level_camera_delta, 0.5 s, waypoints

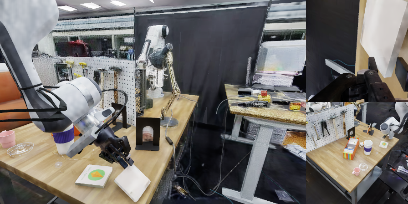R -81 370 447, 65 75 -12, -71 65 25, 28. Camera 438, 1 30 95, 100 -3 0

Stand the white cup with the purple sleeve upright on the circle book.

R489540505501500501511
